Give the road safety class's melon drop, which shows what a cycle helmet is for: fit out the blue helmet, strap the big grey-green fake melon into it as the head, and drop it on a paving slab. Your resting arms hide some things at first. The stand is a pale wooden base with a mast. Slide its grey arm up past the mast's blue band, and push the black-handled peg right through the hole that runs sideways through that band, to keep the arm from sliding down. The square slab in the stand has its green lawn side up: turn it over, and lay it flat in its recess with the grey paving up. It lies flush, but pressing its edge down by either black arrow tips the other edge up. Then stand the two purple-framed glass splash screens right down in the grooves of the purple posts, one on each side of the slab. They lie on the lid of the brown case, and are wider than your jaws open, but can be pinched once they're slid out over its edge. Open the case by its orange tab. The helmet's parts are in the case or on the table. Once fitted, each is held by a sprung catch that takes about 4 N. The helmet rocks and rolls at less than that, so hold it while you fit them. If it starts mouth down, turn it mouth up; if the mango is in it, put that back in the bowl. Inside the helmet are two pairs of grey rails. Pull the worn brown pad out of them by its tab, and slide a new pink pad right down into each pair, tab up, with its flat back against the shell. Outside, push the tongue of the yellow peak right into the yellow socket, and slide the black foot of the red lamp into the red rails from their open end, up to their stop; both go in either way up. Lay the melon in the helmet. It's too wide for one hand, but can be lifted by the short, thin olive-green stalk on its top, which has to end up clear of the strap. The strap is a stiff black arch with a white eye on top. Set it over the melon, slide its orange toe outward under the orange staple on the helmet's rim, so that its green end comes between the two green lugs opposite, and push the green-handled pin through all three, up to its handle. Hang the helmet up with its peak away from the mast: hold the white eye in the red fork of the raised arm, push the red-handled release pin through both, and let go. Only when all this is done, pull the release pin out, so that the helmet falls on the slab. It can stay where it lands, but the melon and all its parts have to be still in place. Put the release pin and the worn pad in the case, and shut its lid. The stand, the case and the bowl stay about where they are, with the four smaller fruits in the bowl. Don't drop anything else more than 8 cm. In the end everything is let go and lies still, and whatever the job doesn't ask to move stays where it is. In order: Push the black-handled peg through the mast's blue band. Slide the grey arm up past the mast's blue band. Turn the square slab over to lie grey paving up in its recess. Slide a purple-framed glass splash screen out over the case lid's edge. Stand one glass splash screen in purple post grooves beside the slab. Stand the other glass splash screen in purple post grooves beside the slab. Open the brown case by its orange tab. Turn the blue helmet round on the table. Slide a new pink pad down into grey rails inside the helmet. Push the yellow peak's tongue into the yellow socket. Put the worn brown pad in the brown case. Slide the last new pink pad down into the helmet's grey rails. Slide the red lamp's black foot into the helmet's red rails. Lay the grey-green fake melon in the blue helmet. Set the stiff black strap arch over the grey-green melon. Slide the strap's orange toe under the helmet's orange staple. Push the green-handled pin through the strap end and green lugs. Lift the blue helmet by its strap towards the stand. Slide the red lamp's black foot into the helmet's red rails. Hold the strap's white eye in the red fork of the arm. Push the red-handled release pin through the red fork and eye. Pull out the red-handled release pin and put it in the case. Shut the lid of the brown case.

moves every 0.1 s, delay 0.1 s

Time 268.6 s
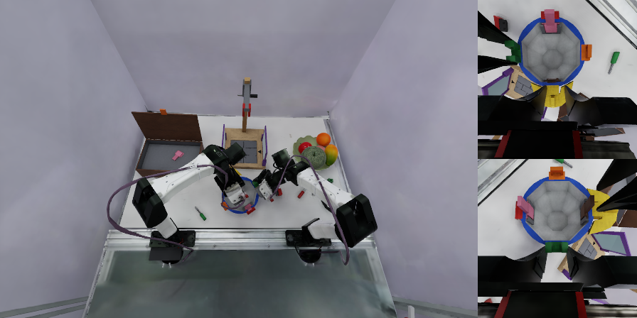C560 R522717341427567491446451568044 L491708341528595487415518450042

L509508503503498498500
L509508503503498499500
L509508502503498499500
L509507502503498499500
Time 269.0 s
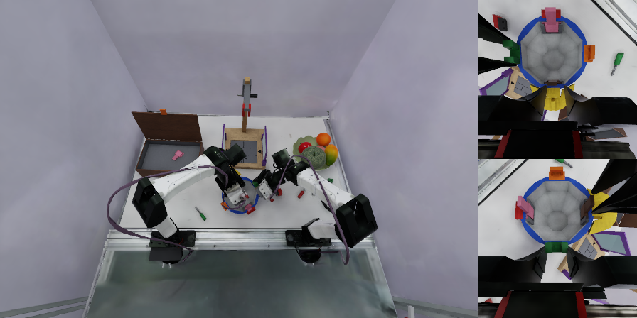C560 R522717341427567491446451568044 L492710341529595487416519450042

L507505502503498499500
L506503502503498499500
L506501502503499499500
L505500502503499500500
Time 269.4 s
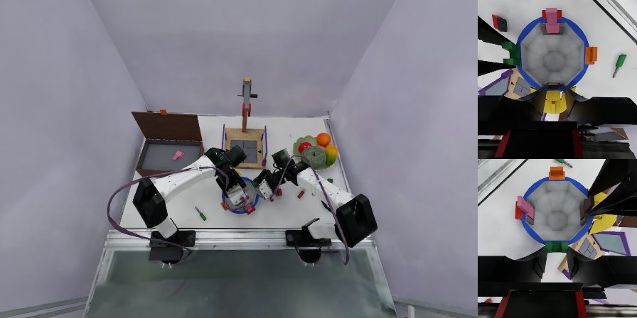C560 R522717341427567491446451568044 L493712341529595488416519449042

L505499501
L505499501
L504499502
L502500503
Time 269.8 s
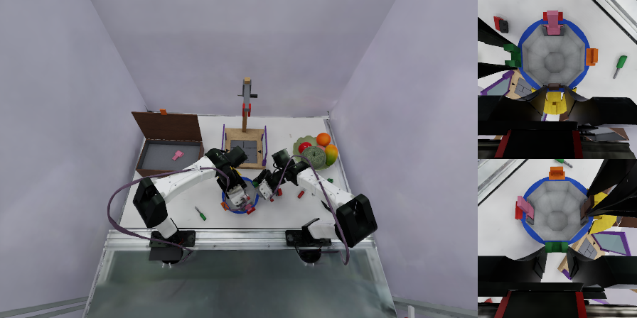C560 R522717341427567491446451568044 L494712341529595488416520450042

L500500504
L499500503
hold
hold
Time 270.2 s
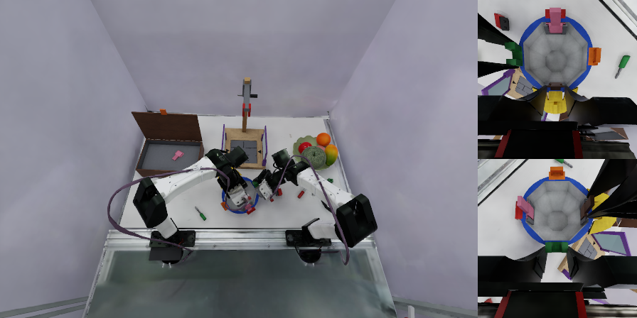C560 R522717341427567491446451568044 L494712342529595491416521449042

hold
hold
L500500499499500500460
L500500499499500500460
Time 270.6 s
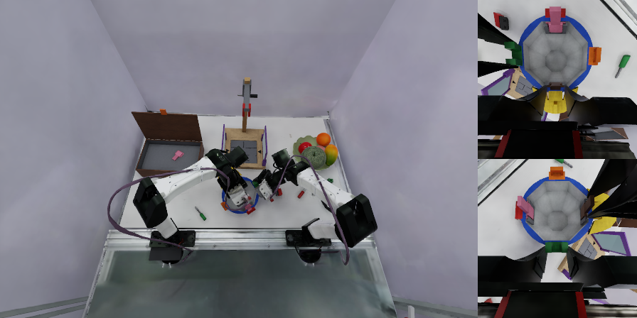C560 R522717341427567491446451568044 L494712342529595491416521449030

L500500499500500500470
L500500499500500500482
L500500499499500500482
L500500499500500500482
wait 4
L499498498
L499496496499500500490
L499495495
L499493494
L499491493
L500489492
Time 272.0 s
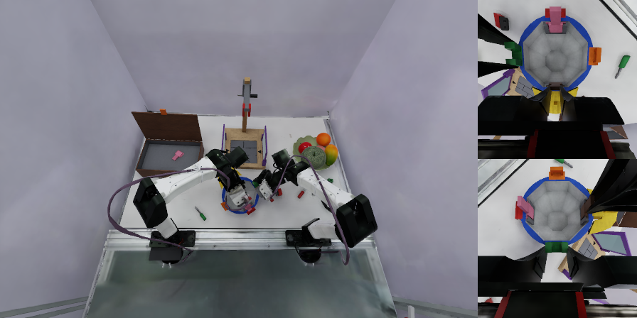C560 R522717341427568491446451569044 L494712342529595491417521449019

L500487492
L501485492
L501483491
R500500502 L501482490
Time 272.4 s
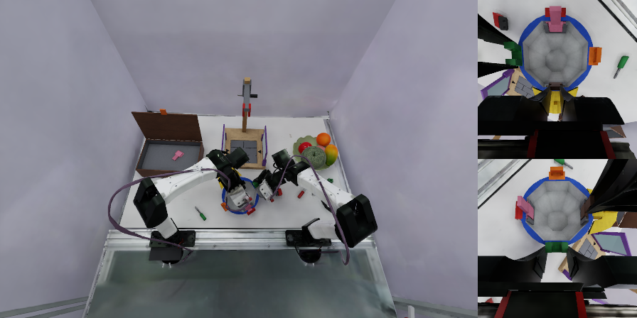C560 R522717341426567490446451568044 L494712341528596491417520448019

R501501502 L502481490
R501501503 L503480489
R501502503 L503479489
R501503503 L504479488499501497490
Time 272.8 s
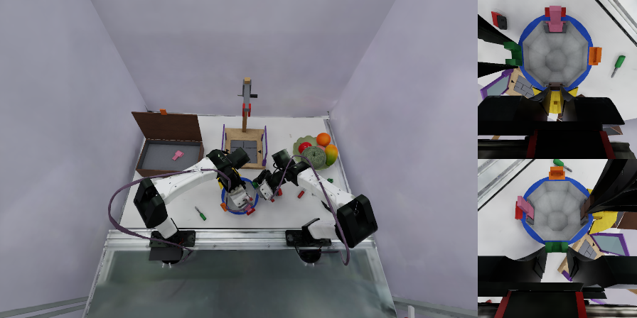C560 R521716340426566489446450568044 L494711340526596492417518448019

R502503503 L505478488499502496490
R503503504 L506477488499502496490
R503504504500502497490 L507475488499502495490
R504504504500502497490 L509474487499503494490
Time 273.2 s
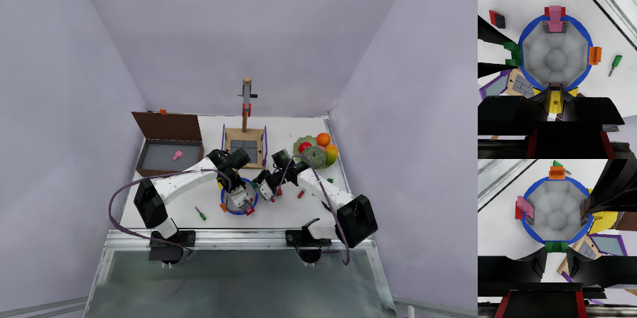C560 R520716340425565489446449567044 L493710340525597492417517447019

R504505504500502497490 L509476488499503494490
R502502501 L505481490499502495490
R499499498 L501485492498501496490
R499500498 L501486493499501496490
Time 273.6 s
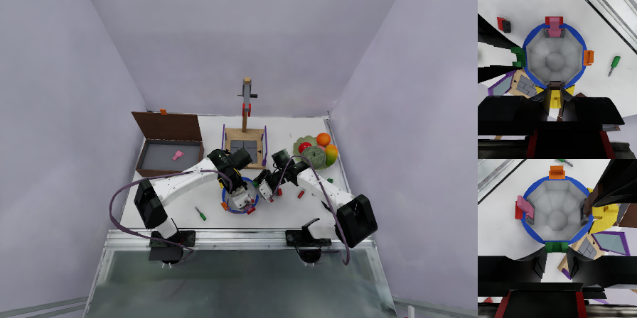C560 R522717342427568492446450568044 L495707338526596492416518449019

R499500498 L501486493499501496490
R499499498 L501486493499501496490
R499499498 L502487494499501496490
R499499498 L502491497499501497490
R498499498 L502496500
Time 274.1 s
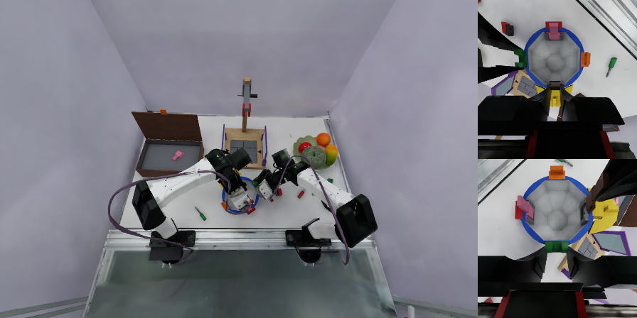C560 R522717342427568492446451568044 L495704336528596491416520449019

R498499498 L501500502
R498499498 L501502502
R499499498 L501502503
R499499498 L501502503
R499499498 L501501503
R499499498 L501502503
R499499498 L501501503
R499499498 L501501503
R499499498 L501501502
R499499498 L501502502
R499499498 L501502501
R499499498 L501502502
R499499498 L501502501
L500501501
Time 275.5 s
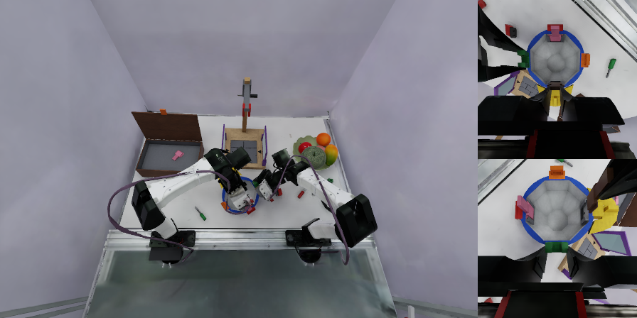C560 R522717342427568491446451568044 L495703336529595490416520449019

hold
hold
hold
hold
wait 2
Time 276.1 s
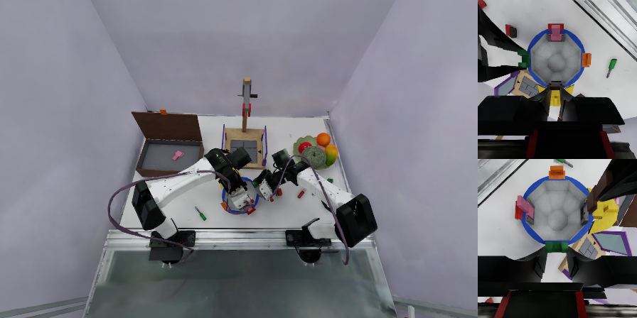C560 R522717341427568491446451569044 L496703336529595490416520449019

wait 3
L491493495501497502490
L482486490501494504490
L467486490501490506490
L454487490501486508490
L445492491501484510490
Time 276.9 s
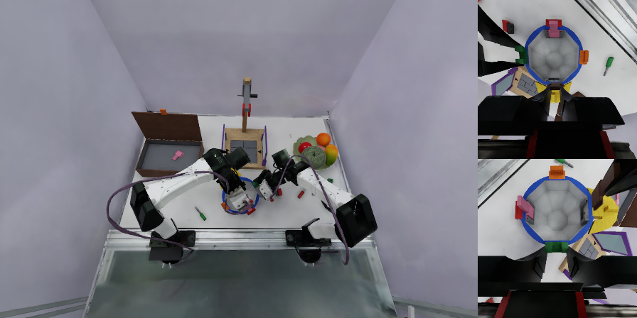C560 R522717341427568491446451569044 L491700335528596494418521446019

L452500492499485510490
L449505494498484512490
L448506495498483513490
L442506494499482513490
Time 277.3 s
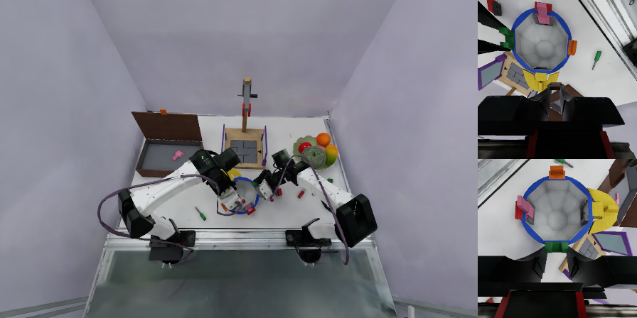C560 R522717341427568491446451569044 L481699334523597498423517439019

L450503493499485511490
L450503494499485511490
L449503495499485512490
L442506495498483513490
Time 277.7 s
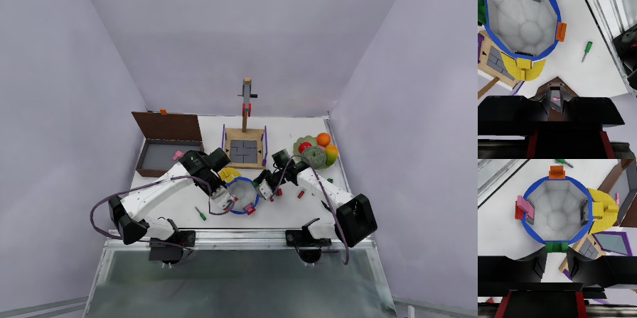C560 R522717341427568491446451569044 L468698335516599502430513429019

L452505494498486511490
L452505497499486511490
L452507500499486512490
L446510503498484513490
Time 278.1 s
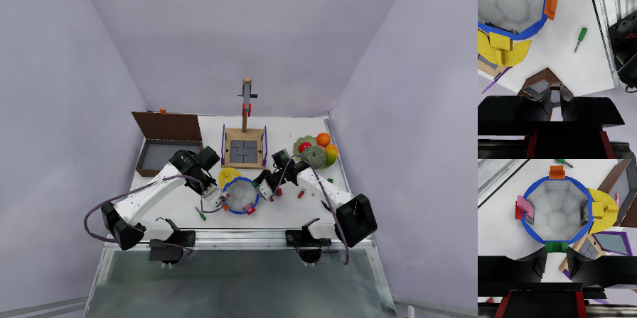C560 R522717341427568491446451569044 L456699336509600504439509421019

L445511508498485513490
L448511512499487512490
L450512516499489512490
L465510511499493509490
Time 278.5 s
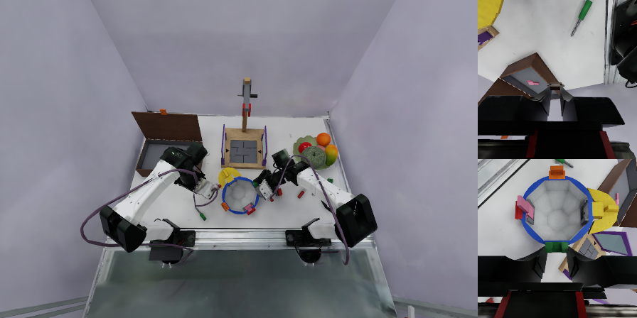C560 R522717341427568491446451569044 L441701340499600505454504411019

L469511516499494509490
L470514520498495509490
L465517526498492509490
L469514522499493508490
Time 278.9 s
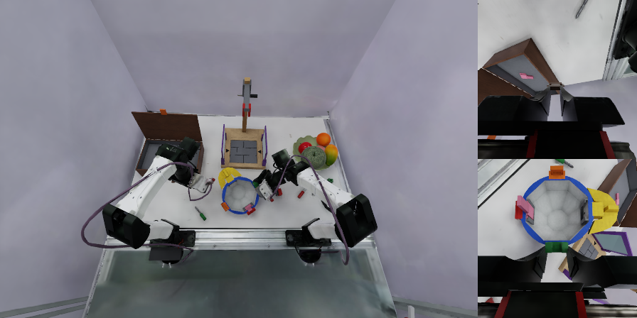C560 R522717341427568491446451569044 L433703346492600505461501408019

L470513523500494508490
L470511525501494508490
L465513529500492508490
L470510525500493507490
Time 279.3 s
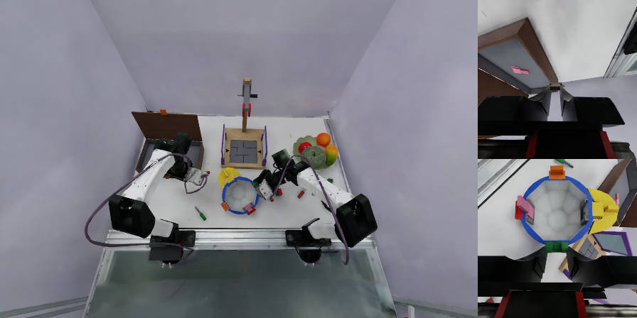C560 R522717341427568491446451569044 L424708353486599503469499405019

L471507528502494507490
L470505529503494507490
L465507533502492508490
L469507527502493508490
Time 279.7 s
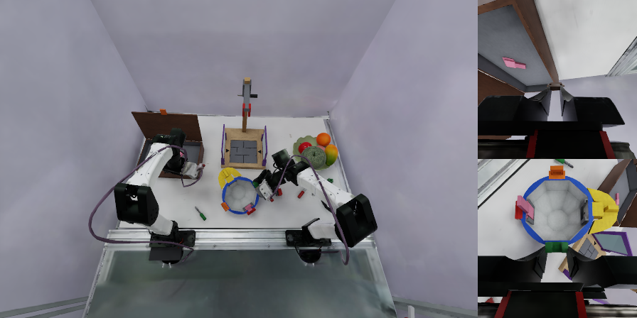C560 R522717341427568491446451569044 L416711361481598502477498403019

L469507527501493508490
L469507527502493508490
L464508531502491509490
L471506523501493508490
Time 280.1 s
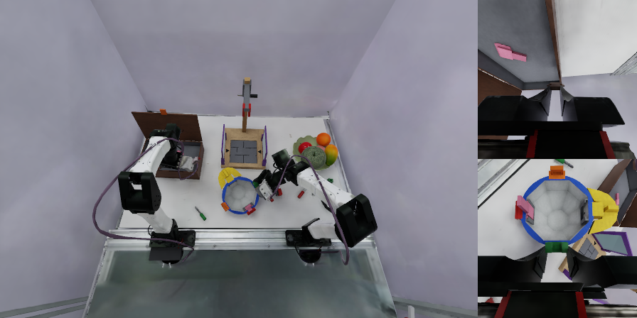C560 R522717341427568491446451569044 L408715369476597501485498401019

L472510522501493508490
L473510520501493507490
L474510519501493507490
L477515515501494506490
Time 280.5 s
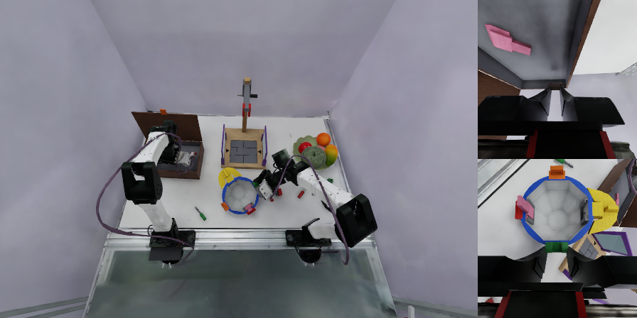C560 R522717341427568491446451569044 L401719376471596500491498400019

L483516510501495505490
L487515507501496504490
L489512504500496504490
L491512500499497504490
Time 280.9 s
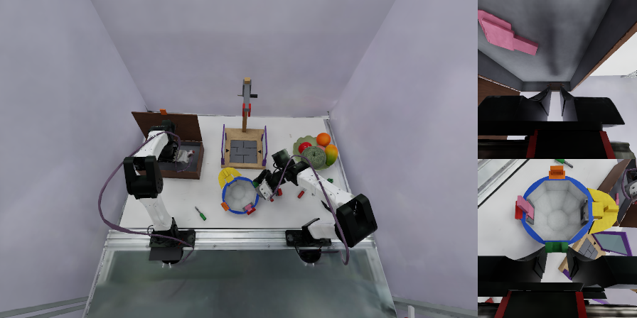C560 R522717341427568491446451569044 L397724381469595501494499400019

L493512497499497503490
L493512495499497503490
L494515493498497503490
L494516491497497503490
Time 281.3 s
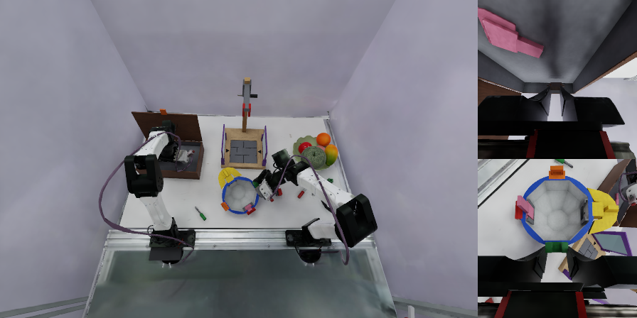C560 R522717341427568491446451569044 L397726382469595503494501400019

L494516492497497503490
L494515492497497502490
L494512492497497502490
L494509491497497502490
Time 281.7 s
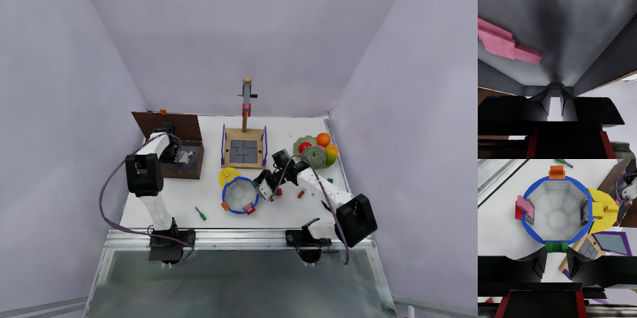C560 R522717341427568491446451569044 L396729383468595503494501400019

L495508490497497502490
L495507490496497502490
L495507489496497502490
L495506490496497502490
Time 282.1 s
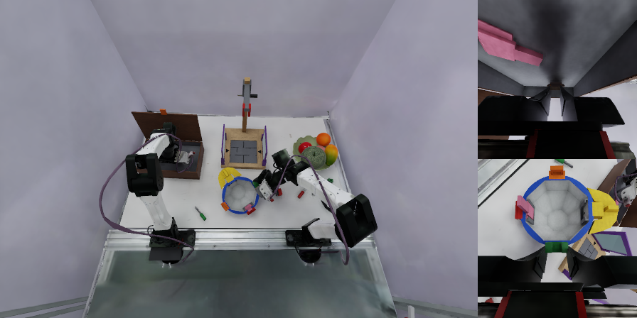C560 R522717341427568491446451569044 L396729383468595503494502400019

L495506490496498502490
L496504492497498502490
L498503493
L499503495
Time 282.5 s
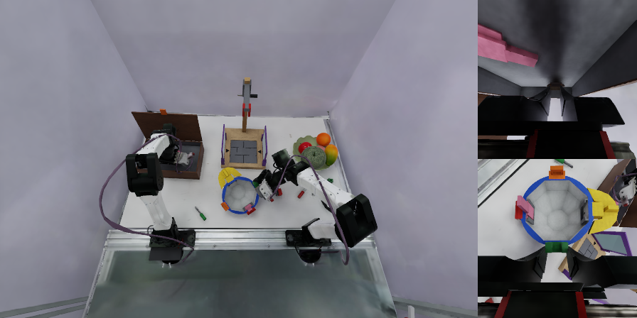C560 R522717341427568491446451569044 L395730381466594501496500400019

L500502497
L501502498
L501502498
L501502499
L501502499
L501502499
L501502499
L501502499
L501502499
hold
L501501499
R499498505494500495490 L501501499499500499515
R498495509489500490490 L501501499499500499515
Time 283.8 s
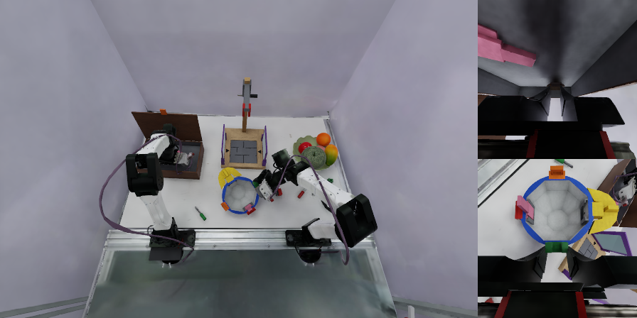C560 R522717341427567491446451569044 L395730381465594501497499400019

R498495512483500485490 L501501499499500499514
R501504509479501481490 L501497502
R508514499477501478490 L501477505504501500500
R513519492477501477490 L501462505505500500500
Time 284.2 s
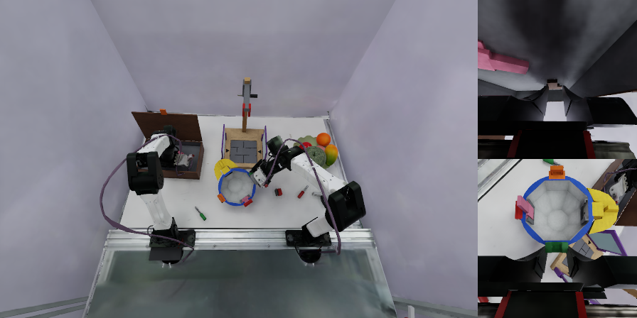C560 R517710351431571484443461573044 L395733379466594496497495400033

R514519488478500477490 L501449505505500499500
R514518490476500476490 L503442509509497495509
R513518493475500475490 L505442508512494491509
R514518489479500478490 L507452505513490486507
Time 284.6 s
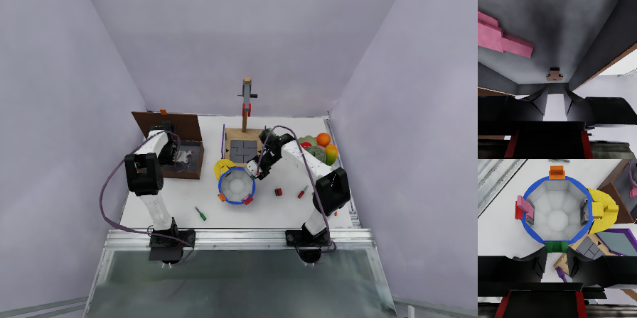C560 R516711354439575475440477576044 L395724380469595497498496400038

R518518482483500482490 L509461503514488482500
R521515475486500485490 L511468504515487480500
R519511475488500487490 L513472505516487478500
R516510479490500488490 L515474508518486478500
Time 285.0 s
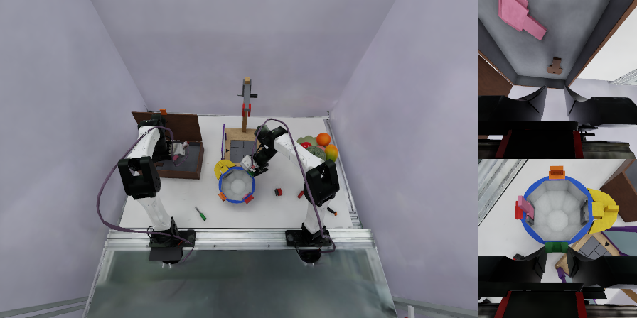C560 R516713355445577468438488578044 L396717379484599501511503401041

R515510482491500489490 L516475510519486477500
R514509483491500490490 L516475513520486477500
R512508486492501492490 L517477513520486477500
R509507490494501494490 L517479515520486477500
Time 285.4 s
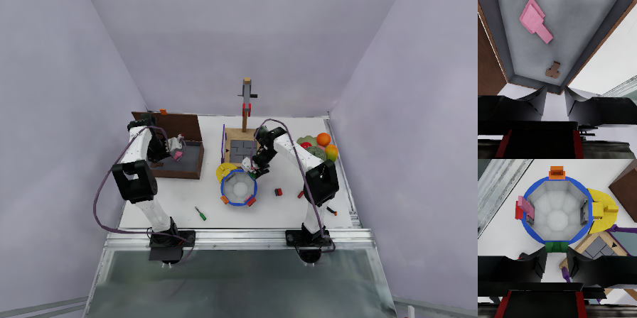C560 R518714353450579465437494578044 L398715378503600509528508404041

R506504493496501497490 L517482515521487477500
R503502495 L517484516521487477500
R501502497 L516484517521487477500
R501502497 L516482519522487478500
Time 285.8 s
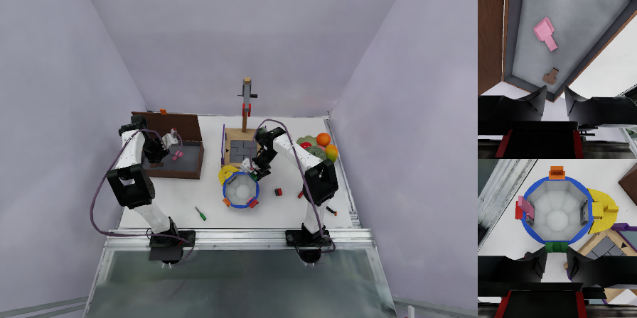C560 R520715351452580463438500578044 L402715377523595523547510412041

R500502498 L516480521523487478500
R500501498 L515480521523487478500
L514479522524487478500
L513479523524487478500
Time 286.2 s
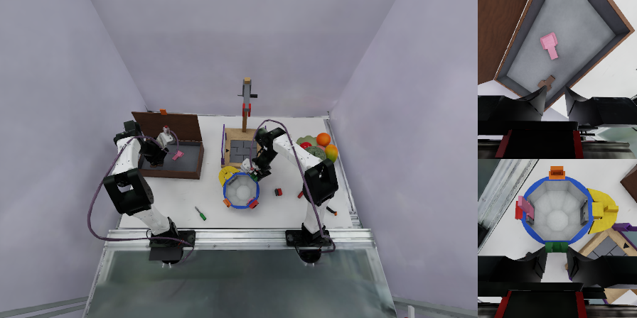C560 R520715351453580462438500578044 L405716377534587535560508421041

L513479523524487479500
L513479524524487479500
L512479524525488480500
L510480524525489481500
